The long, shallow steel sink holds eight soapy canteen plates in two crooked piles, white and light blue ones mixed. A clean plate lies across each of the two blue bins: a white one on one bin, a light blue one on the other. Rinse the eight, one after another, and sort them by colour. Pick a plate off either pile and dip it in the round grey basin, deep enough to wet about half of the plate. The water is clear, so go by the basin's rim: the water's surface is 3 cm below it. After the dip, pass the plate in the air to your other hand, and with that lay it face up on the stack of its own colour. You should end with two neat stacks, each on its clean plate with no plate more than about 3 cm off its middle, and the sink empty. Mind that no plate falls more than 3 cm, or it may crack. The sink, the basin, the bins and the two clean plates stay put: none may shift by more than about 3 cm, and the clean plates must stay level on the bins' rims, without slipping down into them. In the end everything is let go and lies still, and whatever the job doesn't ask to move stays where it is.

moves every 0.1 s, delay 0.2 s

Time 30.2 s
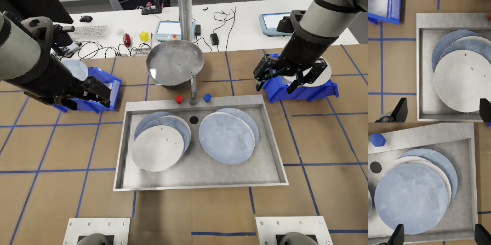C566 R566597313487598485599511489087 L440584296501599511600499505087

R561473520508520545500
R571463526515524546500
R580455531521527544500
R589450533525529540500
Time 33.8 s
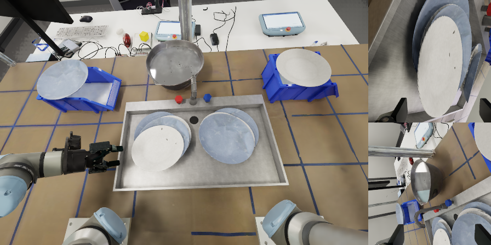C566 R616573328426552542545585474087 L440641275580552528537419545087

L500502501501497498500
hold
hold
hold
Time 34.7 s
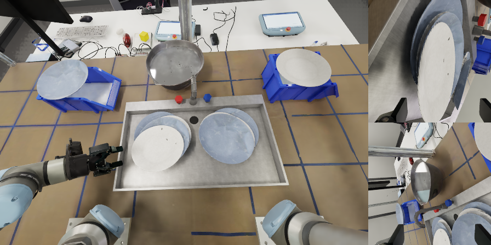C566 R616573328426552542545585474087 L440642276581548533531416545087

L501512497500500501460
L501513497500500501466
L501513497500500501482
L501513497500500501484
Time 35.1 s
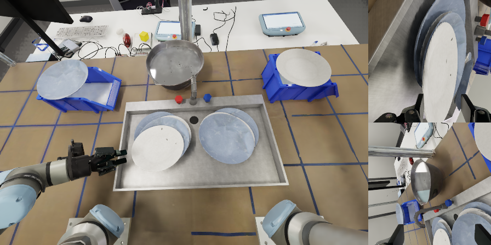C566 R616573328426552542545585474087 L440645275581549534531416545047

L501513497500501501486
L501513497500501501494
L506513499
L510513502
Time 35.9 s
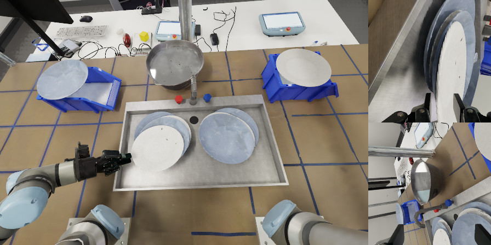C566 R616573328426552542545585474087 L442651275580550533533417545030

L512507504
L509505503500500500469
L508504503500500500469
L505503502500500500469
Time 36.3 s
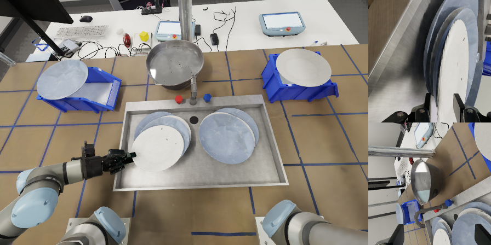C566 R616573328426552542545585474087 L446653277580550533533417545030

L504502501
L502501501500500500476
L501501500500500500492
L501500500500500500493
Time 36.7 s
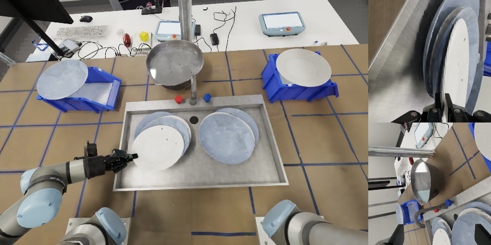C566 R616573328426552542545585474087 L447654277580549534533417545006

L501500499500500500493
L501494500501500498493
L501488500502499496493
L501482500503499494493
L499477501504498493493
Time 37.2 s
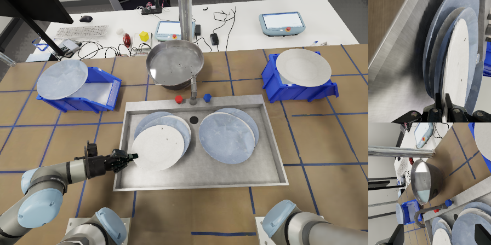C566 R616573328426552542545585474087 L447653277581549534532416545006

L499475501505498492493
L499475501505497492493
L499481501504498494494
L499487502503498496494
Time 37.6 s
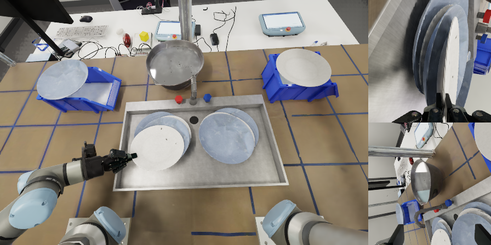C566 R616573328426552542545585474087 L448648277583543536526413542006

L499492502
L498495502
L498497501
L498498501
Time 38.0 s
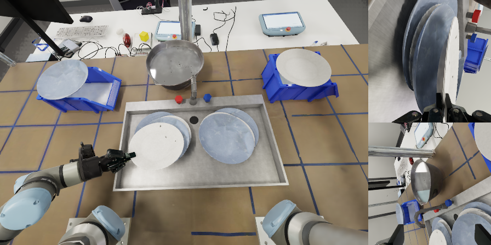C566 R616573328426552542545585474087 L448645277584539538522412541005

L499499501
hold
hold
hold
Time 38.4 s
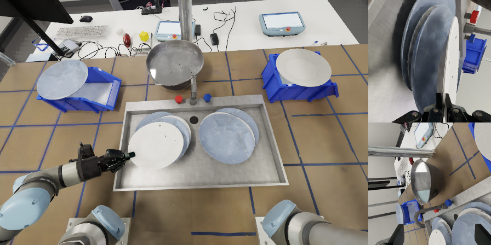C566 R616573328426552542545585474087 L447645277584539539522411541005

hold
L498499503500501501494
L491494511499502503494
L482487525498503505494
L473477543498505508494
L466467563498506511494
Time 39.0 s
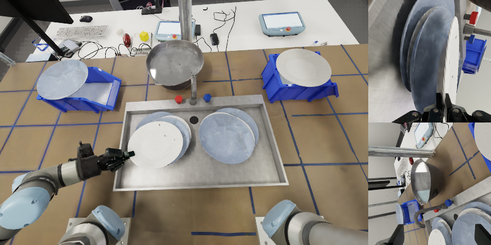C566 R616573328426552542545585474087 L446644279583540538524412540005

L465455583498506514494
L468444601499506515494
L477433616501505516494
L487446593501504512494
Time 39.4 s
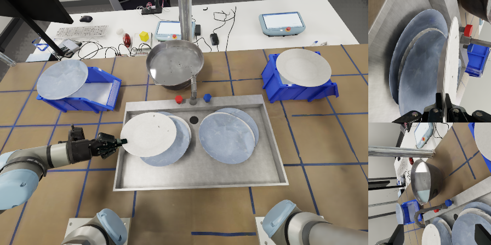C566 R616573328426552542545585474087 L437635295581548533534415541005

L498439598503503512494
L510434601504502511494
L521426607506502510494
L520440585505501508494
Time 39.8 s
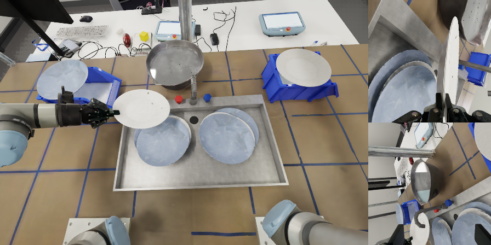C566 R616573328426552542545585474087 L434621319576557531545419538005

L528439581506501506494
L532443572506500505494
L534447564505500504494
L529457551504500503494
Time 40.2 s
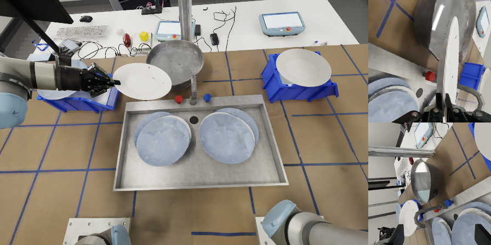C566 R616573328426552542545585474087 L439605341572560533550421534005

L521470534503500502494
L513483520
L507491510
L503496505
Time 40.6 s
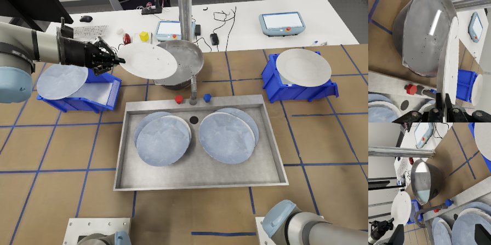C566 R616573328426552542545585474087 L446595353571561536552421531005

L502499502
hold
hold
hold
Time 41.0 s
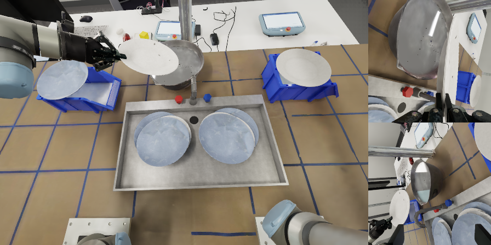C566 R616573328426552542545585474087 L447594354571561536552421531005

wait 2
L503508507498500502494
L512528527494499506494
L526555553489498513494
L544584578485495520494
L539574567487496517494
L551587575488493520494
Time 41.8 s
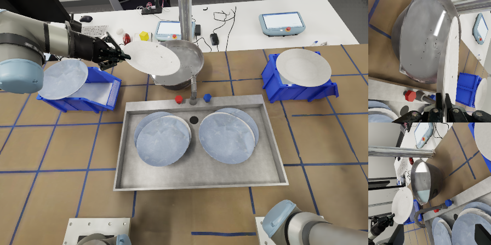C566 R616573328426552542545585474087 L450603362566567532557426536005

L556588571490492519494
L552579561493492517494
L540558544495494512494
L526537527497496508494
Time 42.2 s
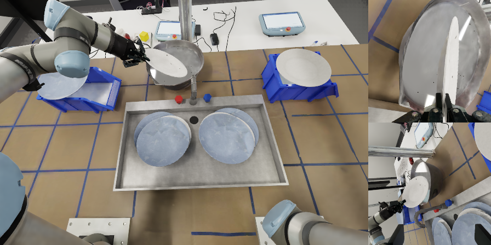C566 R616573328426552542545585474087 L462623379552580528566441547005

L514520514499498504494
L507510507
L503504503
L502502501
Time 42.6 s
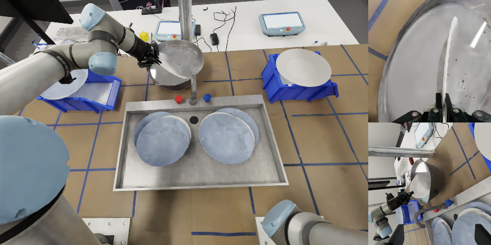C566 R616573328426552542545585474087 L468632386546584528568446550005

hold
hold
hold
hold
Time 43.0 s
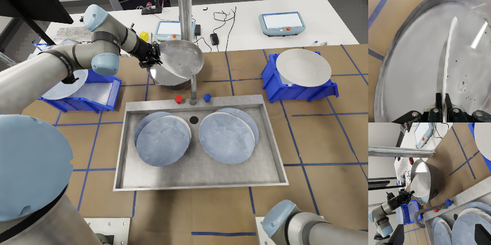C566 R616573328426552542545585474087 L469633386546584528568446550005

hold
L501496498
L504487495502498497494
L510472488505496493494
L517454479509493488494
L524438467512491483494
L529423454515491478494
L533413438516491474494
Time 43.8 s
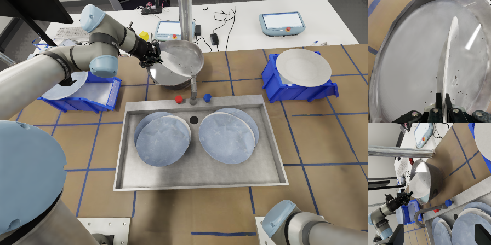C566 R616573328426552542545585474087 L472626383550580534562440550005

L536406422517493472494
L528427434513495478494
L529427423513497477494
L529430413513499477494
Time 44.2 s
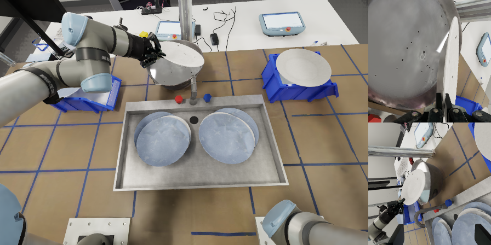C566 R616573328426552542545585474087 L480605369562562547544422544005

L531430400513501476494
L524446418510501481494
L523451415509503482494
L520459418508503484494
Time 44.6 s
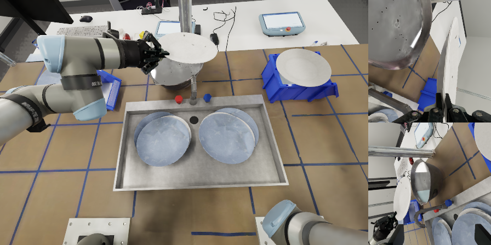C566 R616573328426552542545585474087 L487589348572544554528411536005

L518465423507504486494
L515473436506503489494
L510482456504502493494
L506489473502501496494
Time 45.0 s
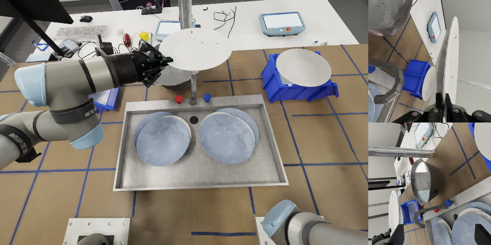C566 R616573328426552542545585474087 L492579330578531554517406529005

L503494486
L501497493
L501498497
hold
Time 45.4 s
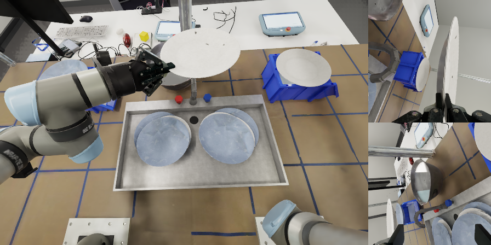C566 R616573328426552542545585474087 L493577324579528554514405528005

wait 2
R491500503500499501500
R467499511500494504500
R431498520500488507500
R391497526499481510500
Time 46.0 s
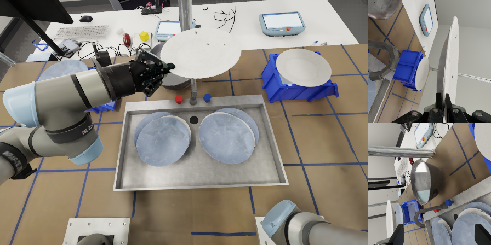C566 R615573328426552542545586475087 L493577323580528554514405528005

R357496527498476513500
R380497520498480510500
R366497513497478511500
R364497505497478511500
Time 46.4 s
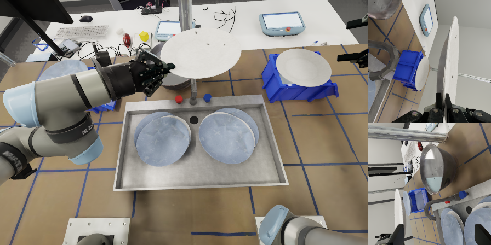C566 R589572334416545529541589481087 L493577323580528554514405528005

R393498501497482509500
R396498496497483508500
R419498494497487506500
R443499495498491504500
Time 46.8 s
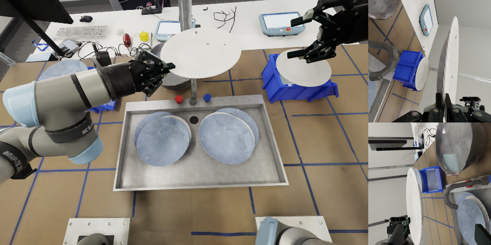C566 R560572336409539514537592485087 L493577323579528554514405528005

R464499496499494503500
R480500498499497502500
R490500499
R495500500
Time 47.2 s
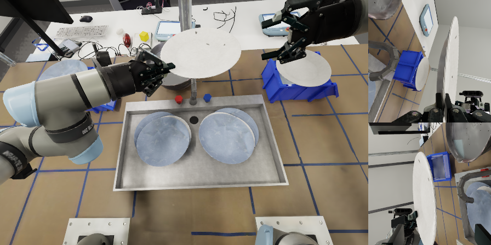C566 R547571334407536507535593486087 L493577323579528554514405528005

R498500500
hold
hold
hold
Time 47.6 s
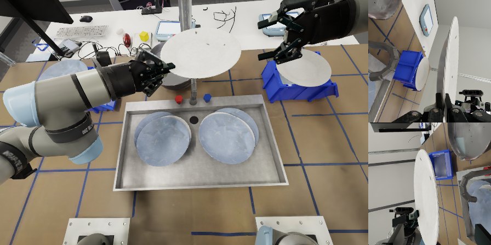C566 R546571334407535506534593486087 L493577323579528554514405528005

hold
R495502501500500500460
R489505501501500499460
R484507502501500499460
R480509502
